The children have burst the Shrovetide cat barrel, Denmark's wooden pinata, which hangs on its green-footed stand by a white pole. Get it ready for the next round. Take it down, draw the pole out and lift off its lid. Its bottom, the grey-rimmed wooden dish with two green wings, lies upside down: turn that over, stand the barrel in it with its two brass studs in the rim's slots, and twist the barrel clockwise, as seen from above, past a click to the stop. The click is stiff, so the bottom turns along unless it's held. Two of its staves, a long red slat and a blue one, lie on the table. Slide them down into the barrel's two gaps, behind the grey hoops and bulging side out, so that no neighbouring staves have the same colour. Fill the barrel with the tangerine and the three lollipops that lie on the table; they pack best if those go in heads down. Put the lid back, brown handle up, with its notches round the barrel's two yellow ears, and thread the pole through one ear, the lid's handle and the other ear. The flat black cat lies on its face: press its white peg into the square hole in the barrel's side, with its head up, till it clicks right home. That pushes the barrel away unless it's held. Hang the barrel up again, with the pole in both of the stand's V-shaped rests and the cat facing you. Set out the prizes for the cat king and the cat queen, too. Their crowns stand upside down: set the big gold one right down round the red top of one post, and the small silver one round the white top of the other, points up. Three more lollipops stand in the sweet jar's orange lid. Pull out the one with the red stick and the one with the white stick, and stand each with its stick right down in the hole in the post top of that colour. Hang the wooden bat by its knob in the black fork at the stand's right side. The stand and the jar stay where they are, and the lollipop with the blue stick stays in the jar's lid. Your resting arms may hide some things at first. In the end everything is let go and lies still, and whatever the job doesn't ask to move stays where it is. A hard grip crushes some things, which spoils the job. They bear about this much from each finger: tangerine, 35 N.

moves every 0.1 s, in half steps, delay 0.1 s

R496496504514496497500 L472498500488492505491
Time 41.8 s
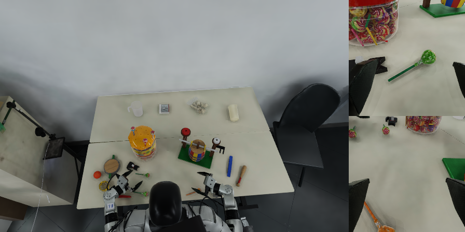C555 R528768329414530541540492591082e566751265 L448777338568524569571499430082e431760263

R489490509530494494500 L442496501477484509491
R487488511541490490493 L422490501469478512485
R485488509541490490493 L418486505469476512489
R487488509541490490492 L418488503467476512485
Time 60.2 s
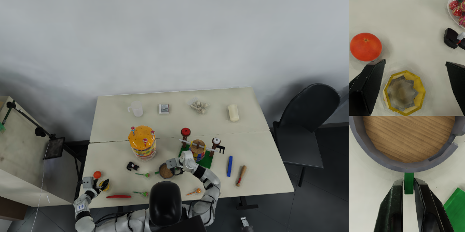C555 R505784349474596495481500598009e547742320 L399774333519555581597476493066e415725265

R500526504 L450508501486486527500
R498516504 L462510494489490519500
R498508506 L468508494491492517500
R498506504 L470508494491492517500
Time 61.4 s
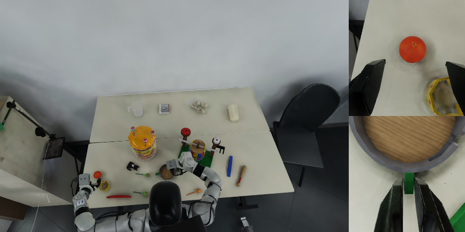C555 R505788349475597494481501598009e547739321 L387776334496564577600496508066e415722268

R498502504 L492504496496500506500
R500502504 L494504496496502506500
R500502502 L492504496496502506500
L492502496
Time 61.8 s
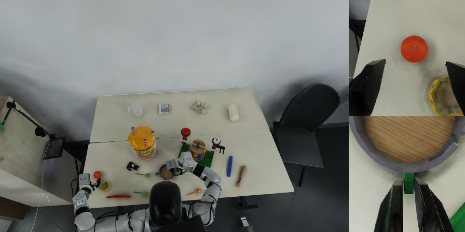C555 R505788349474597494481501598009e547739321 L387776334495565576600498508066e415722268

L496502496
L500500498
hold
hold
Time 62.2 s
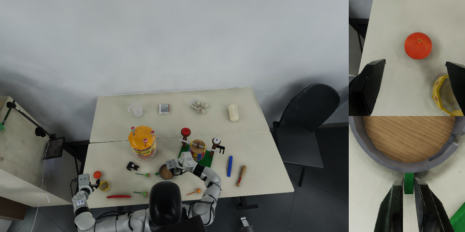C555 R505788349474597494481501598009e547739321 L386777333494565575600499508066e414722269

hold
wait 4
R500502500500500500516 L501516516
R500502500500500500516 L502532532
R500500500500500500512 L495534518
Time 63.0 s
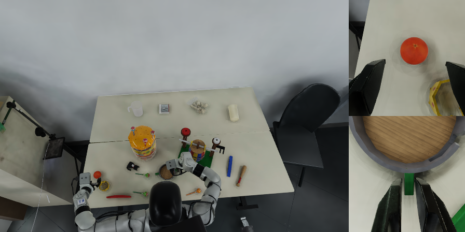C555 R505789349475597494481501598022e547739321 L388776339496562578600499505066e414724270

R504480504 L492550500490494499500
R506466502 L494554496488496499500
R506456502 L497540512494498500500
R502468502e510468507 L494534498492498502500
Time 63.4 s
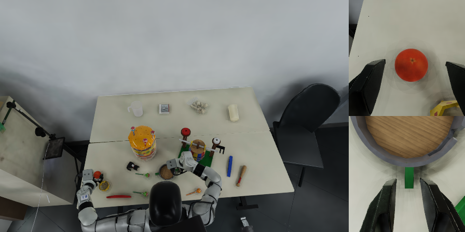C555 R506786350476597495481500598023e548737322 L388782343496563578600499507066e414729274

R500474502e508468506 L496526496492498500500
R500478498 L498518502
R500480496 L500514506
R502480498 L500514502
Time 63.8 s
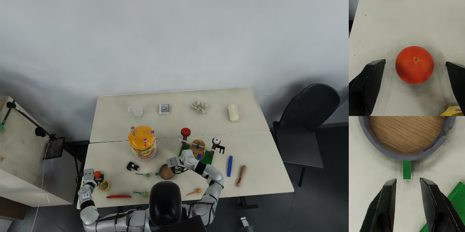C555 R507782350475597496481500598023e549733323 L387785343495565576600499508066e414733276

R502478500 L500514502
R502478500 L502512506
R500478502 L502510506
R498482502e504476502 L500508502
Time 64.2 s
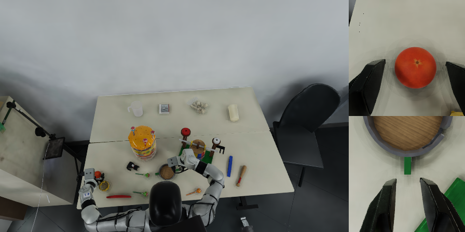C555 R507780350476597495481500598023e550732323 L387786344495565576600499508066e415734277

R498488502e502480502 L502506500
R500494500 L502504500
L504504500
R500496500 L504504500
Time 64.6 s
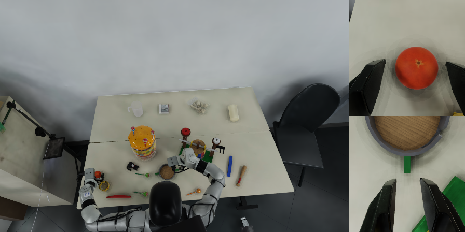C555 R507779350475597495481500598023e550730323 L387787344495566575600499508066e415735277

R500494502
R498496502
R498496500
hold
hold
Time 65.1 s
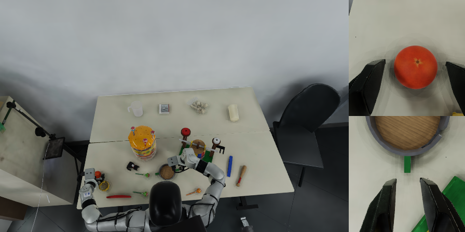C555 R507778350475597495481500598023e550729323 L387787344495566575600499508066e415735277

hold
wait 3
Le505528490
Le509540488
L492494500
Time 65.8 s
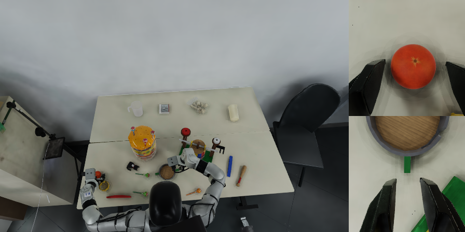C555 R507778350475597495481500598023e550729323 L388788344496566575600497508066e415737277

L492492500
L496494500
hold
hold
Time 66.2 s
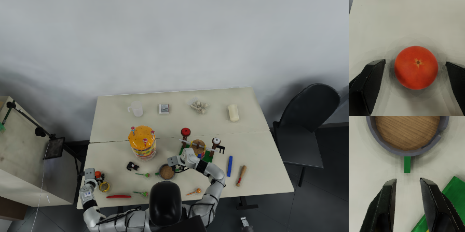C555 R507778350475597495481500598023e550729323 L387787344495566575600499508066e416739276

hold
L502504498
L502504498
hold
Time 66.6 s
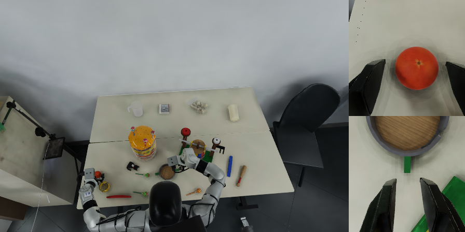C555 R507778350475597495481500598023e550729323 L387787344495566575600499508066e416740276

hold
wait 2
R496492498507510510500 L500500500500500500494
R494486494517520519500 L500500500500500500494
R491482489521522523500 L504470500500502500487
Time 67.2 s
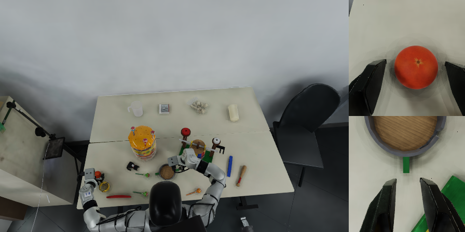C555 R507777350470596501487495599023e552730322 L387787344495566575600499508061e416739275

R487480489521520521500 L508440500502502500487
R488480493519516519500 L510428503502502498487
R492480494519518519500 L537438514510512497487
R494480494521522521500 L563458516514522495487
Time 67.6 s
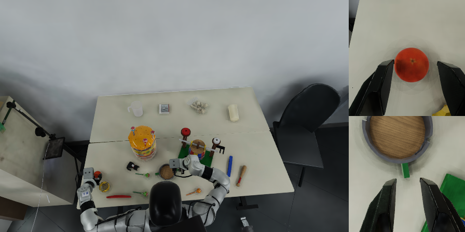C555 R506774348460590516500483599023e557734317 L389780343498567574600498505041e415735272

R494484494517518517500 L561472514514522497487
R494482496517516515505 L567472520518524497487
R492482496517516517505 L573484514518524495487
R494486494515518517500 L576488510516524495487
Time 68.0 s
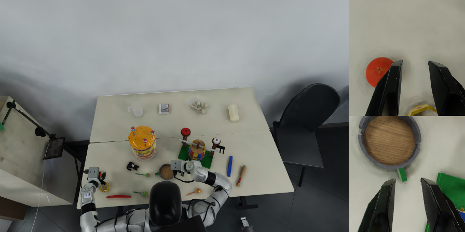C555 R505771347453583530513473595028e559740314 L401777344511561578599496490022e415734269

R494484496517518517500 L576488510516526495488
R496484494519520517500 L580490509516528497490
R496486494517518517500 L574494506514526497493
R498484496519518517500 L578496505514528497495
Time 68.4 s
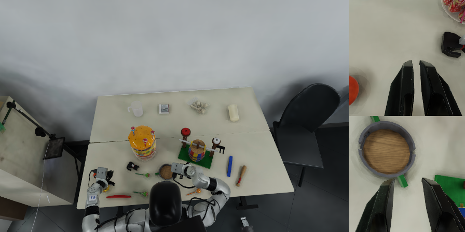C555 R503769345448575541526468591028e558746309 L415776345525553581596494474002e416736266

R500482500521520517500 L580498505514528495500
R500484496519520515500 L578496505512528495500
R500484498519520515500 L580498503512528497500
R498486492517520517500 L582498503512528497500
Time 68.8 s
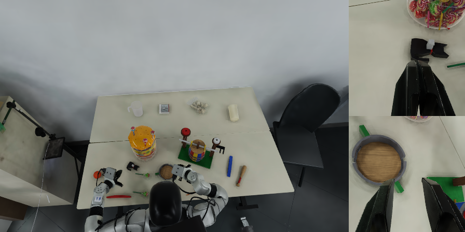C555 R504765347449563559542459581028e558751305 L428775346539547579591495458000e416739266

R489490479513512517500 L578498503512526495500
R487486479513512519505 L580500501510528497500
R491484483515514519505 L584502499510530499500
R493486484511514519500 L576500498508528498500
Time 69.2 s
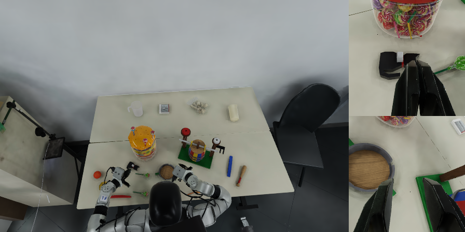C555 R505762347451551571555455570032e562749303 L442775347553541575583497444000e417742268

R493486484509514521500 L578502499504526500500
R495486488509518523500 L582502499502528502500
R497490488507516518500 L574504498500526504500
R499488490507518520500 L572508496496526506500
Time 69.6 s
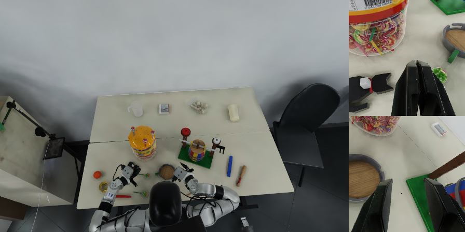C555 R506758347456540581567454559032e568741302 L455774347564539566572499430000e418744273

R506488492507522520500 L578508497494526508500
R507496490501518520500 L568506496494522508500
R512496495499520520500 L568510494491524512500
R520488501503524518500 L574510494487526515500
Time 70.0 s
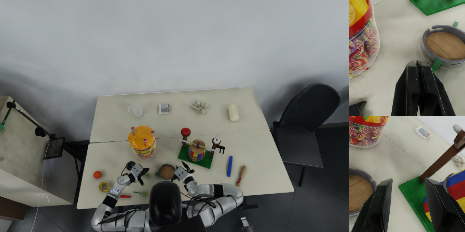C555 R508755348464531588578459547032e569735303 L467775348571545555561501421000e419746280

R516488501503520516500 L564508494489522513500
R518486503503522516500 L565514490485522515500
R524484507503526518500 L571514492485526519500
R520486507503522514500 L560508496489522515500
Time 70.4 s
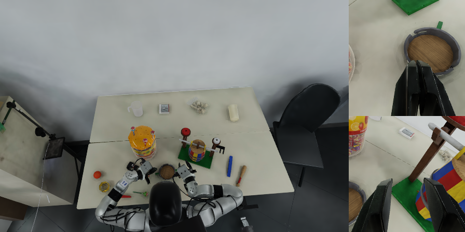C555 R512751351476523594588465532032e569736303 L480774348574553541548501412000e421746291

R525486512503526516500 L559518491487522519500
R533482516505532518500 L567520492485524519500
R541478522507538520500 L554536497489520515500
R545478525507540520500 L524562495491510512500
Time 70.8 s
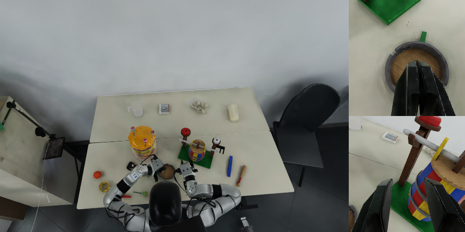C555 R517747354490517598595474514032e567739305 L491777347573563527535499406000e427747301

R543476525507540520500 L506556498496504508500
R545476525507540520500 L506538502
R531488514503526514500 L504518502
R531490514503526510500e443592481 L506506502
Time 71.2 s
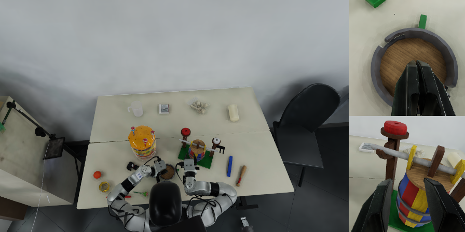C555 R523742358509513599599487493032e561746306 L491786347571566524534497406000e429750302

R531486514504526508500e415602483 L508496500
R537482518506530508500 L508496500
R541484514506524496500 L508496500
R530494508502518496500 L508496500
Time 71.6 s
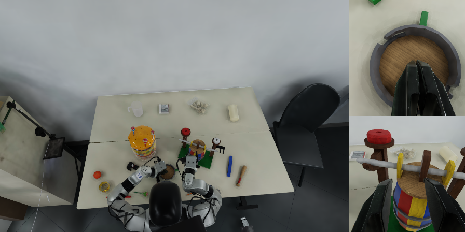C555 R526739361521512597598495479032e550758304 L491786347571566524534497406000e430750302

R518496507502514500500 L506494502
R514496507502514504500 L504494502
R516496507502514502500 L504496502
R514498507502512504500
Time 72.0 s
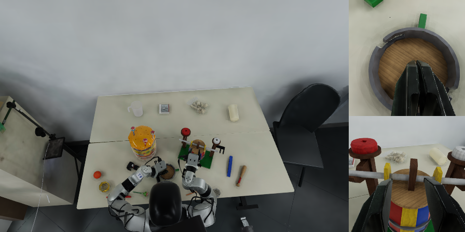C555 R529737362528510595596498472032e545760305 L492786347571566524533498406000e430750303

R514498507502512504500
R506502504500508502500e468510498
R500504500e472510496
R500506498
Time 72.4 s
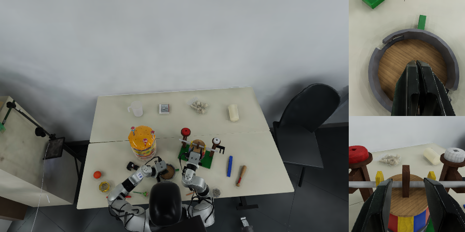C555 R531737363533511594594501466032e542761305 L492786347571566524533498406000e430750303

hold
R496502498
R494504498
R494504498
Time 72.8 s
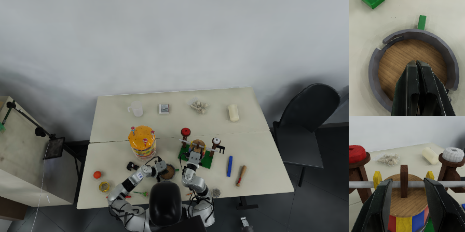C555 R532736363534510593594499466032e540761305 L492785347571566524533498406000e430750303

R496504498
R496502500
hold
hold
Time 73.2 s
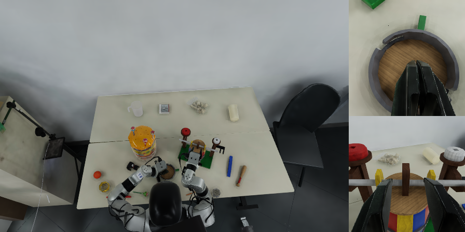C555 R531737363534510594594499466032e540762305 L492785347571566524533498406000e429749303

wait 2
L482468495500498500522
L465434490500496500522
L441438486500486498522
L427462486500476498510
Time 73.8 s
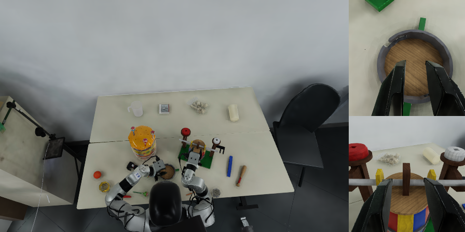C555 R531737363534510594594499466032e540762305 L486778346570566526536499407025e426746300

L429482488500474496505
L428484492502474498506
L426486496502472496505
L420488495502470498500
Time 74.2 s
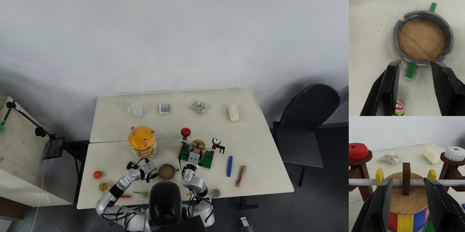C555 R531737363534510594594499466032e540762305 L473778343565567537551497414034e419742290

L418488497504468498506
L418486497506468498505
L418484499506468498500
L418482501506470498506
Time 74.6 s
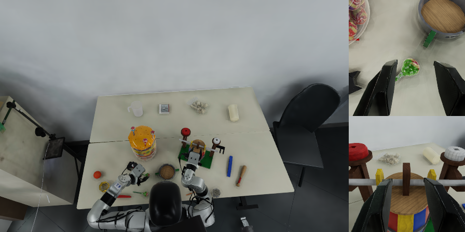C555 R531737363534510594594499466032e540762305 L458778340557567548567496426039e415736279

L414480505506468500506
L412482505506468500500
L411482507506468502505
L410482505506468502505
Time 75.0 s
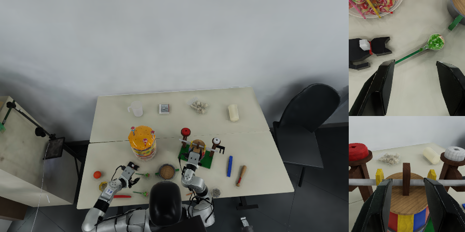C555 R531737363534510594594499466032e540762305 L443777339546567559580498440046e415732270

L412488501504468500500
L410490497504468500506
L408492495504468502505
L406496492502468502500
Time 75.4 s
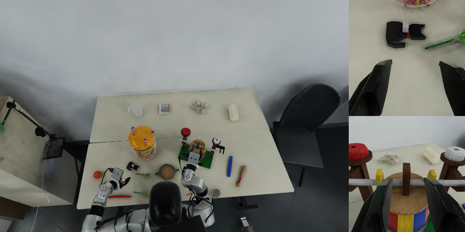C555 R531737363534510594594499466032e540762305 L429776339534565568590497457053e415732265

L406496492500468504505
L406498490500466502505
L407502486498466502500
L405502484498466502506
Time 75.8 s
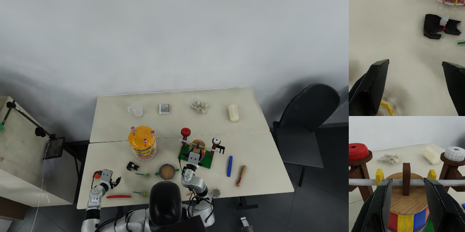C555 R531737363534510594594499466032e540762305 L414775338520564574597498475058e416733262

L405502482496466502506
L411504483498468502500
L437502486498478500500
L447500489498482500505
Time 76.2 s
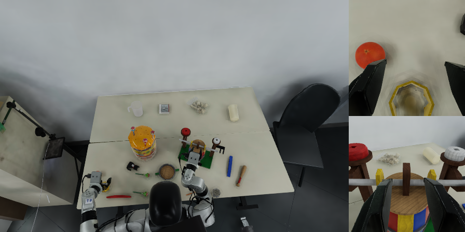C555 R531737363534510594594499466032e540762305 L400776336507565576600498492063e416734262

L451500489498482502505
L453500489498484502500
L460500492498486502500
L465500490498488502500
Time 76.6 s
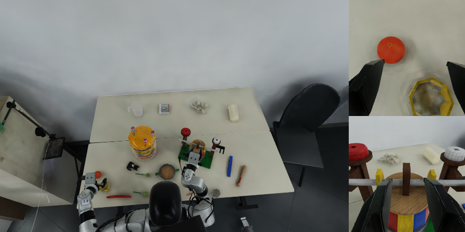C555 R531737363534510594594499466032e540762305 L394776335501565576600498501068e416734262

L470500492496492502500
L472500492496492502500
L474500492496492504500
L476498493498494504500
